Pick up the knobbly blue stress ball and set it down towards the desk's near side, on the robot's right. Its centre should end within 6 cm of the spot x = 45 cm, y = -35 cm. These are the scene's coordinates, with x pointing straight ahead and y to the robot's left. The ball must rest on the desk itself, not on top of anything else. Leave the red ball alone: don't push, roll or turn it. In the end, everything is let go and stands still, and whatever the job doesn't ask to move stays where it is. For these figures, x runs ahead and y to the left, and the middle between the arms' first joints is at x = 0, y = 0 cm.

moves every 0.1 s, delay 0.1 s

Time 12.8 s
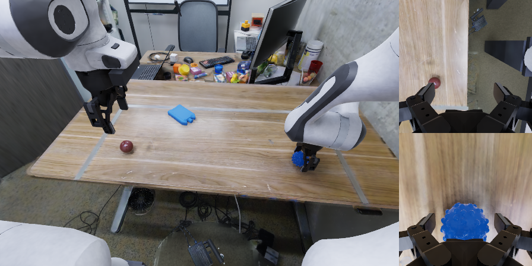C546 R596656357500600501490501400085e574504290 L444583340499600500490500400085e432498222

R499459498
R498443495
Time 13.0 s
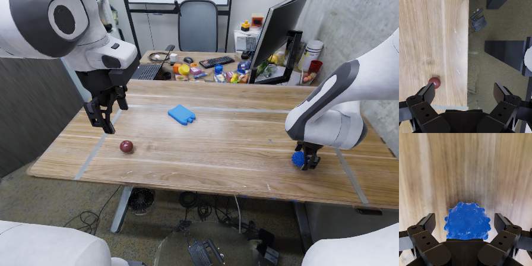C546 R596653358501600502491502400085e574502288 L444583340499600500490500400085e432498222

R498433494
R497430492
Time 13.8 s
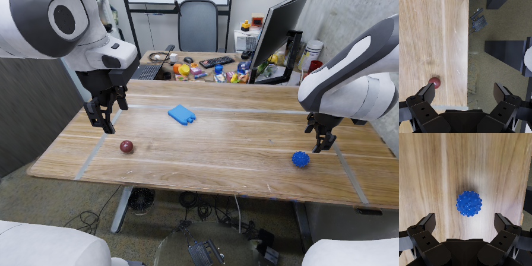C546 R596629358501600503491503400085e567494270 L444583340499600500490500400085e432498222

R498499493497500501500
R498498494
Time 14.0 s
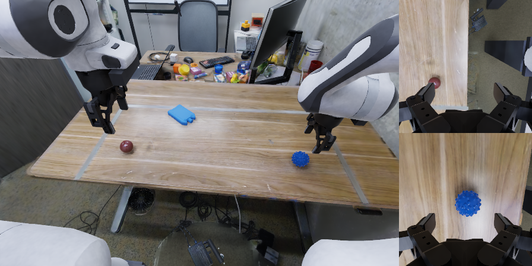C546 R596629357501600502491502400085e567494270 L444583340499600500490500400085e432498222

R499498496
R499497498
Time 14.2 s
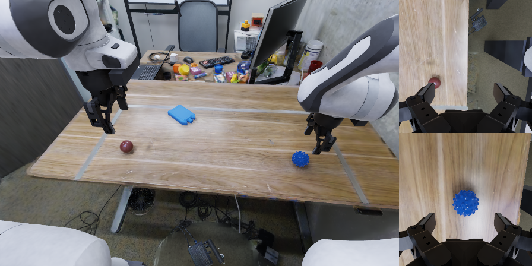C546 R596630356500600500491500400085e567493270 L444583340499600500490500400085e432498222

R500497499
R500498500
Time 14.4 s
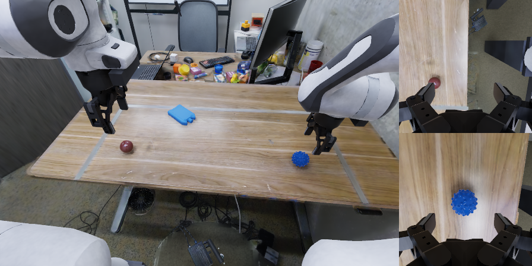C546 R596629356500600500491500400085e567493269 L444583340499600500490500400085e432498222

hold
hold
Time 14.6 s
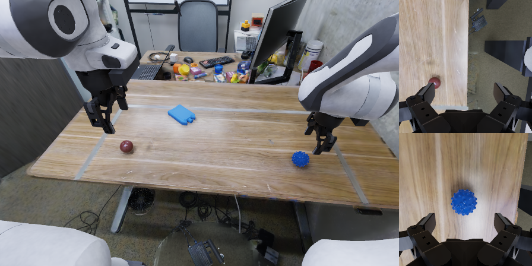C546 R596629356500600500491500400085e567493269 L444583340499600500490500400085e432498222

hold
hold
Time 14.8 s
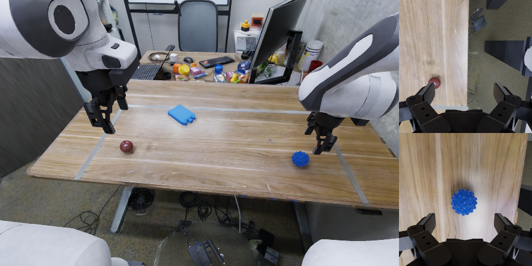C546 R596629356500600500491500400085e567493269 L444583340499600500490500400085e432498222

hold
hold
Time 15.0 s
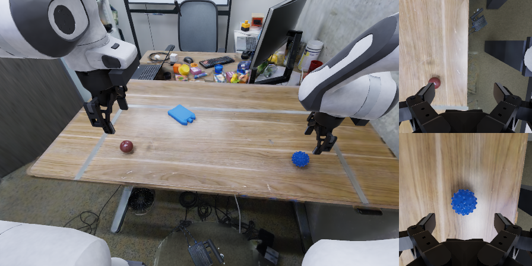C546 R596629356500600500491500400085e567493269 L444583340499600500490500400085e432498222

hold
hold
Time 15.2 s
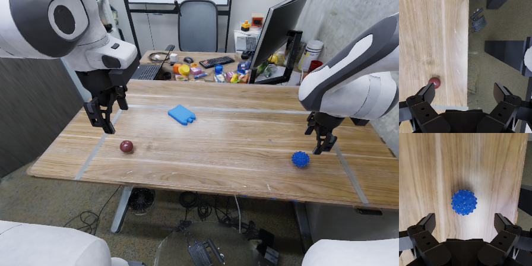C546 R596629356500600500491500400085e567493269 L444583340499600500490500400085e432498222

hold
hold
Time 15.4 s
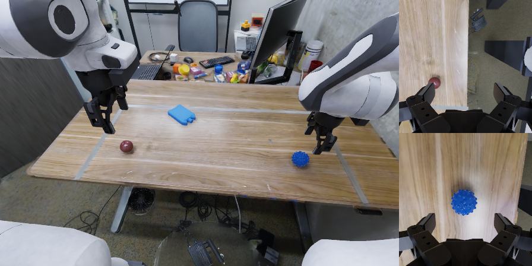C546 R596629356500600500491500400085e567493269 L444583340499600500490500400085e432498222

hold
hold
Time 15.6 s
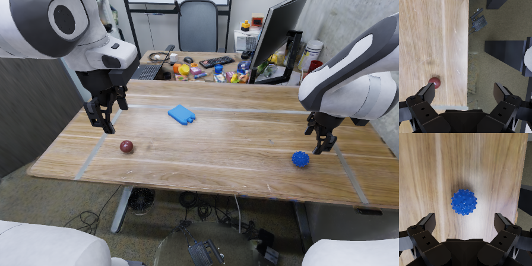C546 R596629356500600500491500400085e567493269 L444583340499600500490500400085e432498222

hold
hold
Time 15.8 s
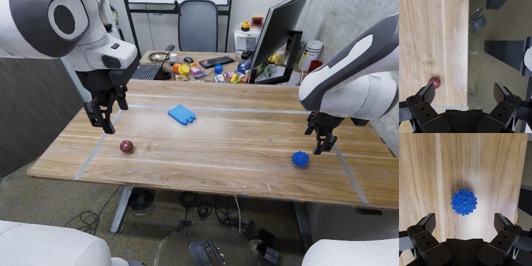C546 R596629356500600500491500400085e567493269 L444583340499600500490500400085e432498222

done
